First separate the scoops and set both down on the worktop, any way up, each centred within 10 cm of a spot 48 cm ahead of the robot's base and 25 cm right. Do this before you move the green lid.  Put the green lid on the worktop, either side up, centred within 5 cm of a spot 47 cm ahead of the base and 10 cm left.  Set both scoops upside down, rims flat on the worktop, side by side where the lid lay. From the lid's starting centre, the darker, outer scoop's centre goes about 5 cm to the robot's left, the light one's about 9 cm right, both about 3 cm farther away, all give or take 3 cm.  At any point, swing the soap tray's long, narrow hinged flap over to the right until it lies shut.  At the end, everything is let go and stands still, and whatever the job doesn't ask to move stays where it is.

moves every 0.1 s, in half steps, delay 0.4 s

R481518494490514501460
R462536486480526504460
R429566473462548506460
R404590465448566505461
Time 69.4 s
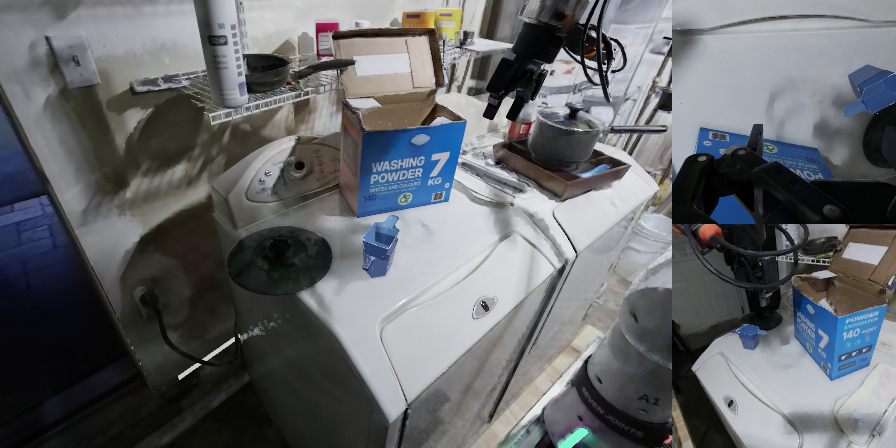C535 R580563424475597495423477440088e627497312

R388608463438576502471
R380616464432582499481
R378620466429584493491
R378620466427582489500
R382616466428578485500
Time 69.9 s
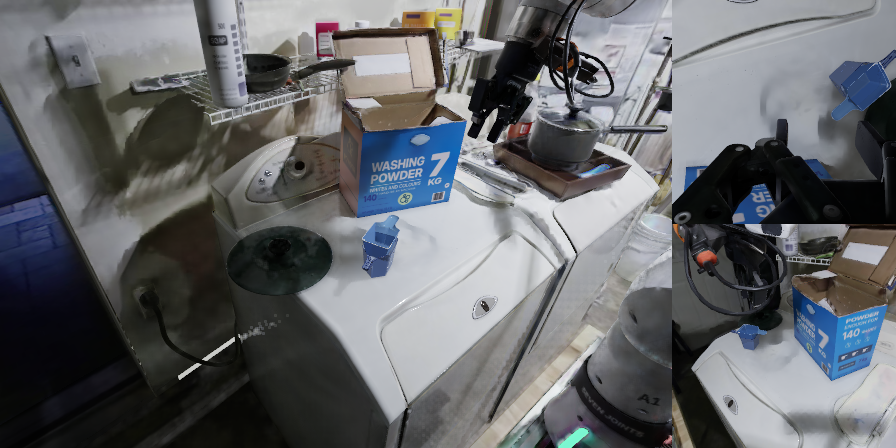C535 R571572419470594483413466465050e624495316

R384612465430572481500
R404598467448552485500
R422586468465536487500
R452554479481520494500
R475524488492514497500
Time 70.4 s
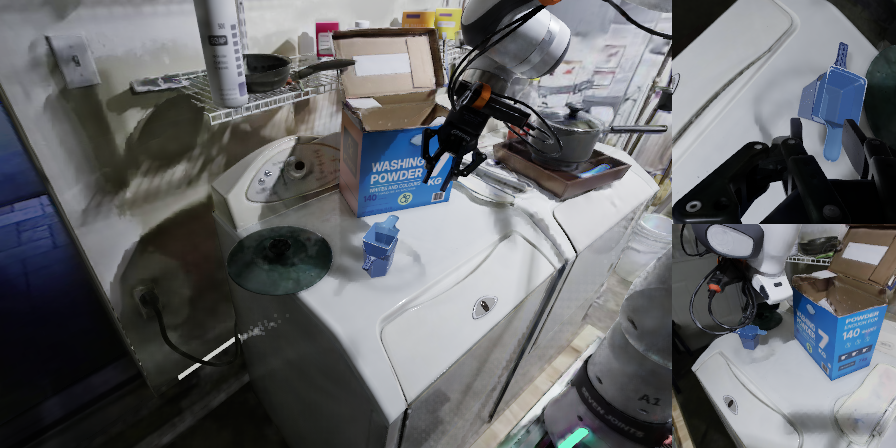C535 R546596410459581458410471532036e611494332

R488502497496510500500
R494492501500508500500
R494492499500506500500
R494492499500506500500
R496492498
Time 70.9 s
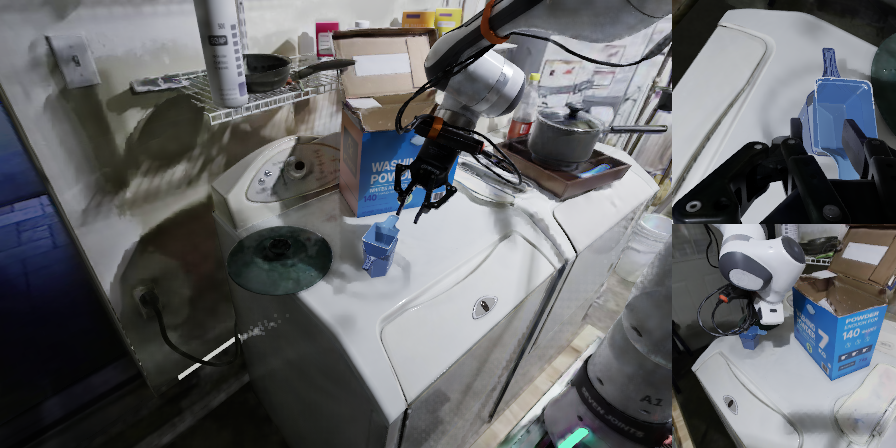C535 R538608406457576452414482547036e603496342

R496492496
R498496496
R500498496
R500502496
hold
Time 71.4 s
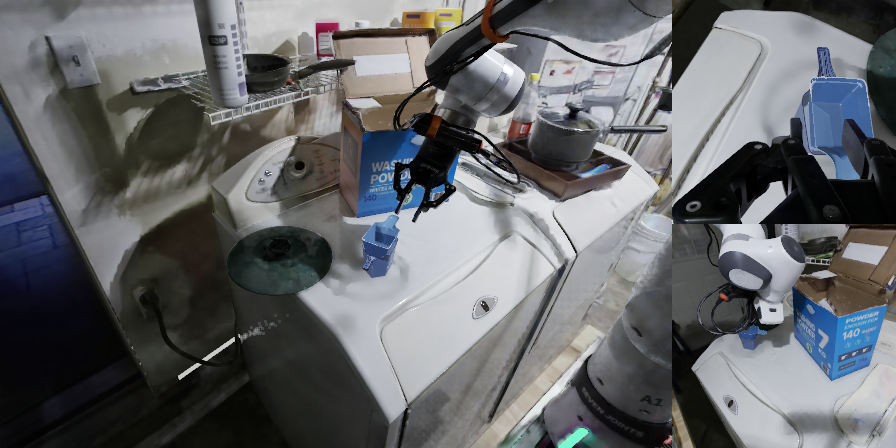C535 R537607406456576453415482549036e603495341

hold
hold
hold
hold
R493514493
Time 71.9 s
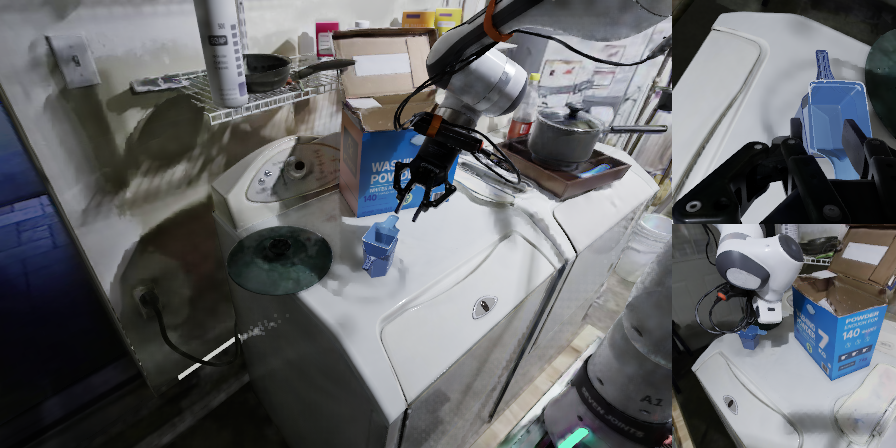C535 R537606406456576453415482549036e604495340

R484530485
R475548474
R469562467
R471562467
R473560471
R482542484
R491526495
R496514502
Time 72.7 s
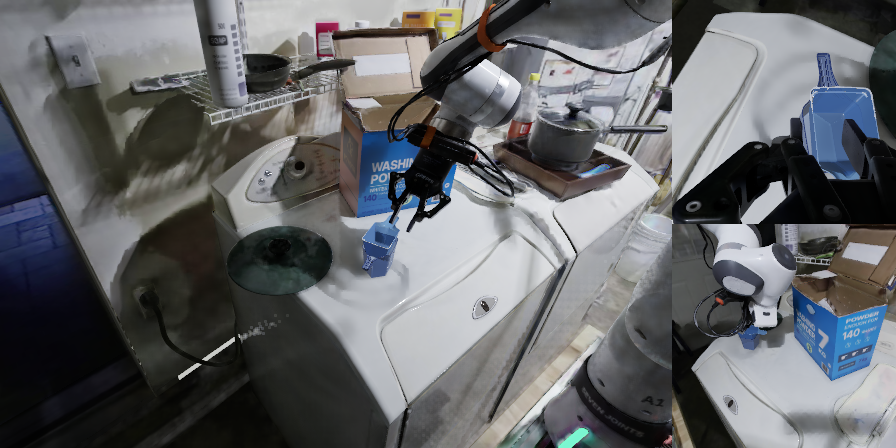C535 R533612402455576453416482551036e603495340

R498508504500496504500
R498506504500496504464
R500508504500496502464
R500506504500496502466
R501504506500498500477
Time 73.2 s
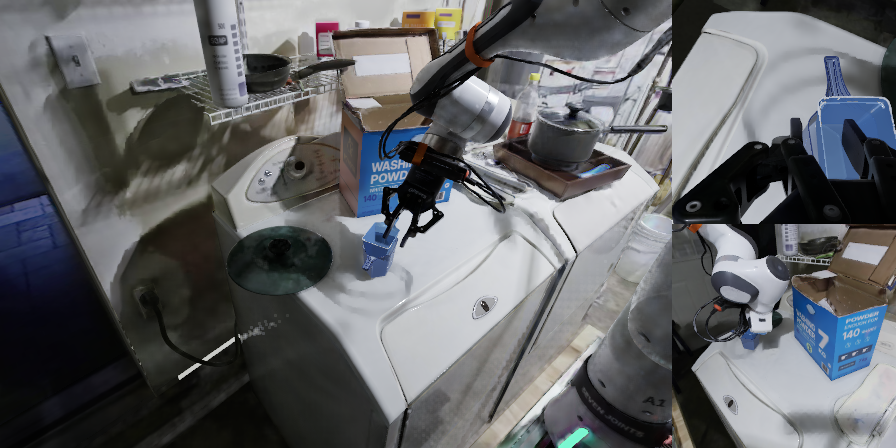C535 R531617398456577453416483551036e601496342

R499500506500500500487
R499498506
R501498506
hold
hold
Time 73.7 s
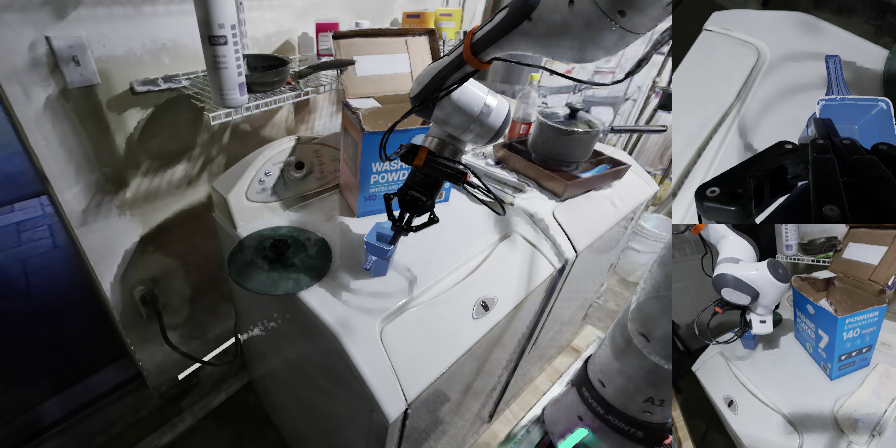C535 R531618398456576453415481549001e600496343

hold
hold
hold
hold
hold
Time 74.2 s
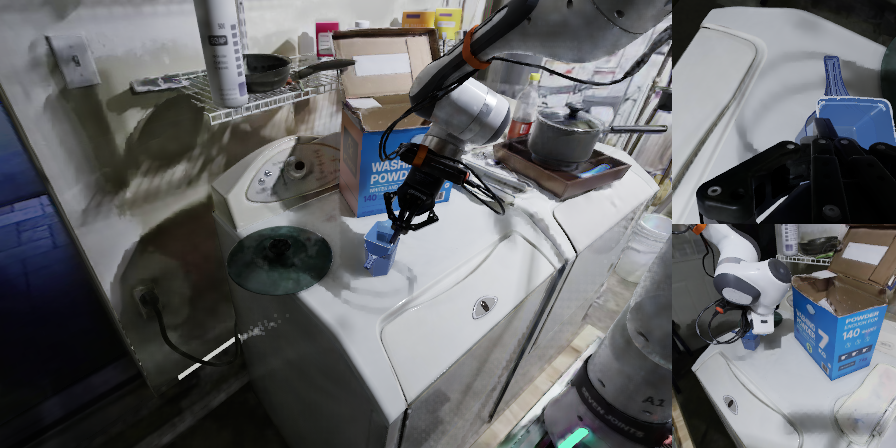C535 R531618399456576453415481549001e600496343

hold
R500476498
R500456498
R517426508505502489499
R538404520512506479499
R572416541522514462499
R596436555531520449499
R611464563538524440499
R613484569544526437499
R612496573548528439499
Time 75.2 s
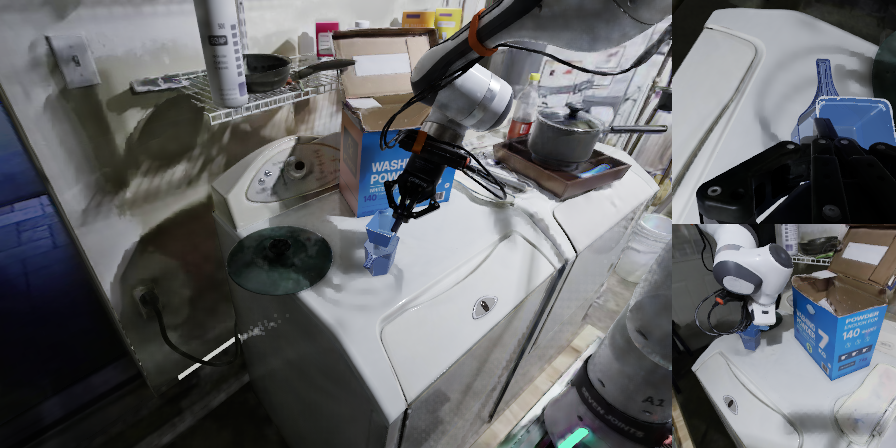C535 R534609404461581457414486550001e603495339

R612502571550530441499
R614508571555530444499
R613510569555528446499
R613524569557528448499
R611536567559526450499
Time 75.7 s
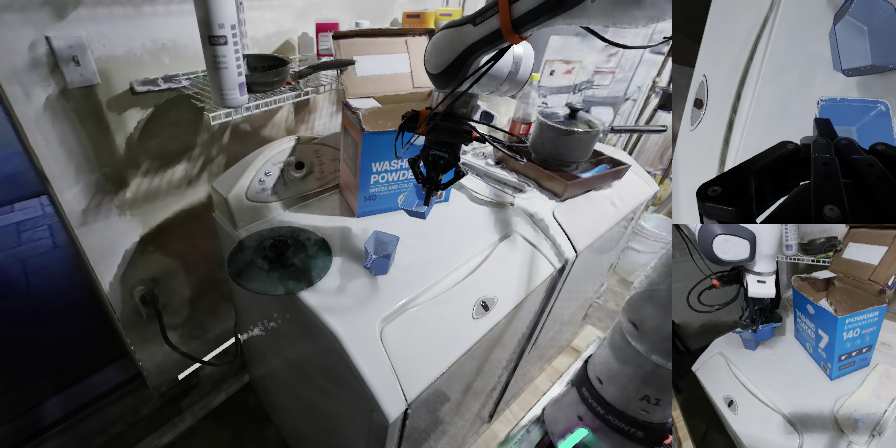C535 R554605418494598483421505561001e609494330

R605558566560524454499
R599576564558522458499
R580588554551516467499
R561592546542512476499
R535586533531508485499
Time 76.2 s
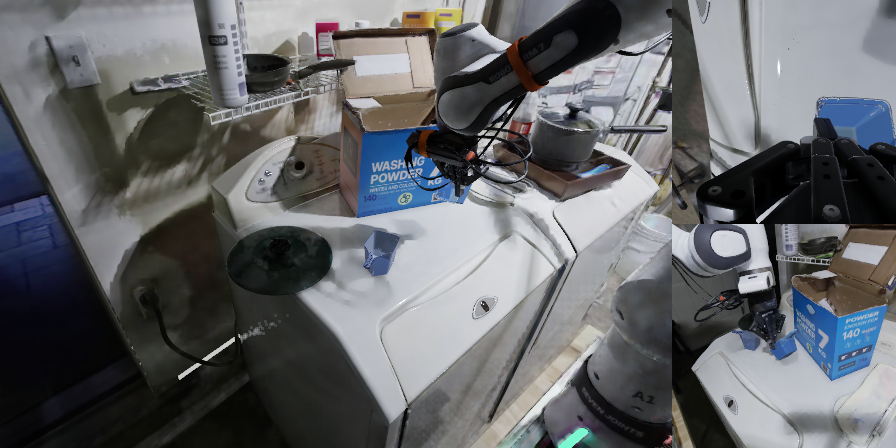C535 R575608432527595513435508575001e608494329

R518576522521504492499
R503564512512500497499
R493554507506498501499
R488542505
R487534507504496504499
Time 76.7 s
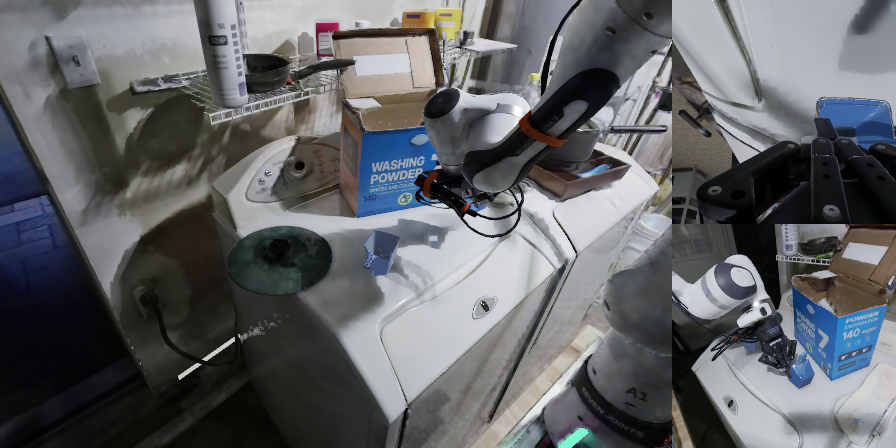C535 R591624442550579535445498584001e603495340

R489522507502496504499
R488514505502496502499
R488508505502494502499
R488504505502494502499
R488502503502494504499
